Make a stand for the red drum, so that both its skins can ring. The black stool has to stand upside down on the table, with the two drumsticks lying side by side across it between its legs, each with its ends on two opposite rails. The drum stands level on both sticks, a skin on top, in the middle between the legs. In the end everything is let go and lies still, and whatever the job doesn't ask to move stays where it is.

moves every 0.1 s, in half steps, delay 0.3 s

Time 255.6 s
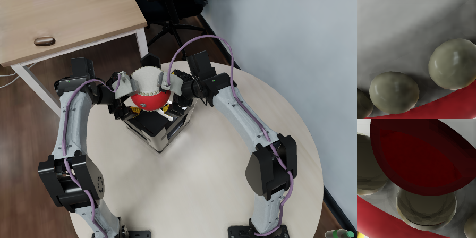C560 R484668368429564528514474596094 L458666368565563541531528409095

R512498508502506498500 L491508498
R512500508502506498500 L493508497
R512500508502506498500 L493510497
R510500510502506498500 L493510497
R508500511502506498500 L495510497
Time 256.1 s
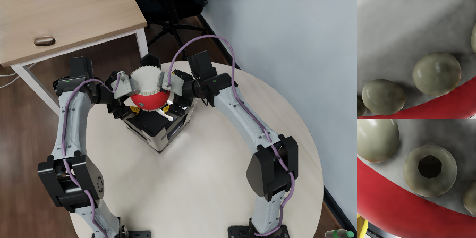C560 R484667368428564528514474596094 L457665368565563542530529409095

R508502511502506498500 L495510497
R506502509 L497510496
R504504509 L497510496
R504506507 L497510496
R504506507 L497510496
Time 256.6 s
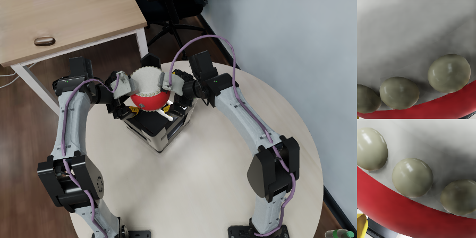C560 R485666367428563528514474595094 L457665368565563542530529409095

R503506505 L497510496
R503506504 L499508496
R502506502 L499508496
R500506502 L500508498
R500506500 L500508498
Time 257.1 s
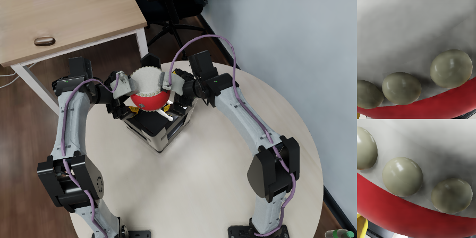C560 R485666368429564530515472595094 L456665368565563542531529409095

R500504500 L500508498
R500504500 L500508500
R500504500 L500506500
R500504500 L500504500
R500504500
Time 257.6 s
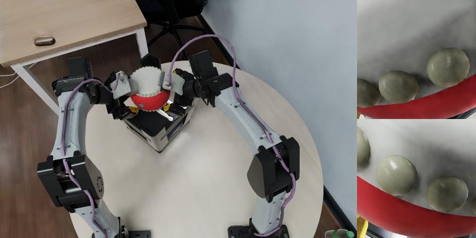C560 R485666369429564530516473595094 L456666368565564542531528409095

R500504500
R500504500
R505498497 L493496495
R513490493 L487490488
R524480487 L478480482
R533468483 L471468477
R546448474 L465448470505502503500
R552432467 L464430462509504502500
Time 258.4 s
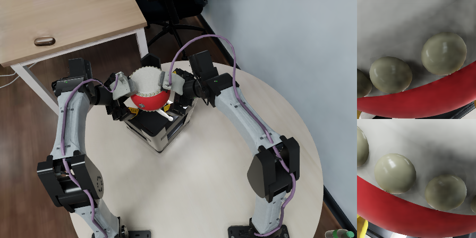C560 R485666369429564530516473595094 L455667367565564541532526409095

R556414464502494502500 L463422448509504502500
R558402464502492502500 L466424435506506499500
R548414466502492502500 L479430437506508499500
R538436464500490502500 L491432445510508498500
R519466463496490501500 L506446460510510498500
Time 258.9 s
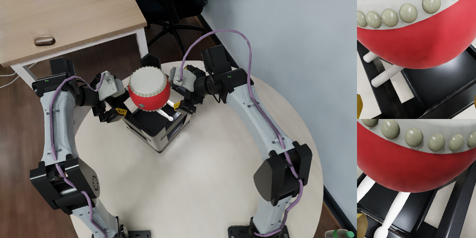C560 R495659367431565532519474595094 L446661362562566542535524409095

R506480470496490501500 L513456473510508498500
R500484478498492500500 L515458483512508500500
R498482482500492502500 L512460487514506499500
R497482486502494502500 L510460490514506499500
R497482486503494504500 L511460492514504499500
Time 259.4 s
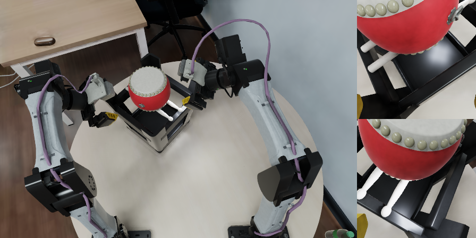C560 R501651365431565531518474595094 L442657355563567539534521408095

R498484490503494504500 L509462492514504499500
R498486492 L507472493510502500500
R501488494 L504484497
R502492498
L498506502
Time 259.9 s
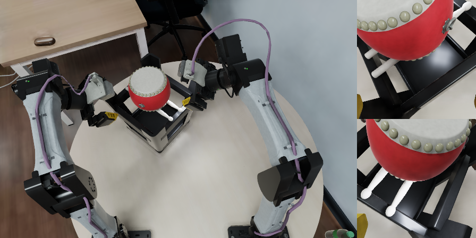C560 R501650363430565529516474595094 L444652354564565541532526409095

L498508502
L498508502
L498508502
L498508502
L498508502
L498508502
L498506502
L498506502
L498506502
L498506502
L498506500
L498504500
hold
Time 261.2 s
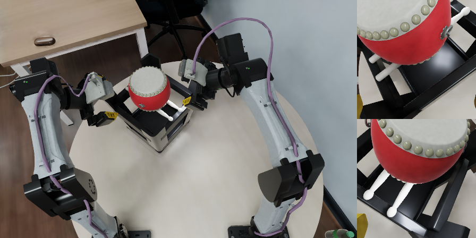C560 R501648363429564529515473595094 L444651354564564542532528409095

hold
hold
hold
hold
hold
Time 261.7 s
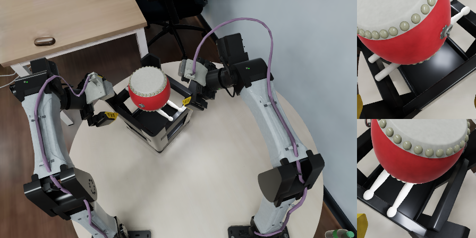C560 R501648363429564529515473595094 L444651354565564542532528409095

done
